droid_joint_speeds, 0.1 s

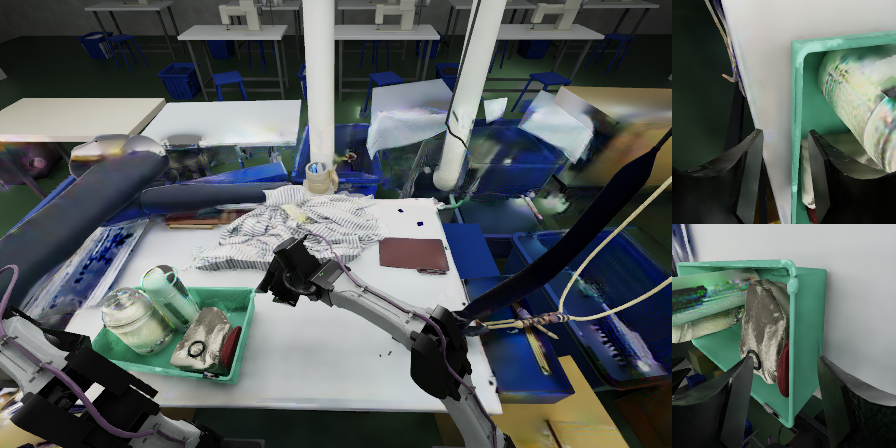R joints 53 129 120 -31 -3 67, 332 215 179, 40 64 -66, -4 -70 -71, 53. L joints 68 93 85 -62 3 -18, 147 603 176, 19 30 -94, 98 -12 16, 37. Camera -76 16 858, 70 3 -71, 3 -100 -1

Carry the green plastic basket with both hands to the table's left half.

done
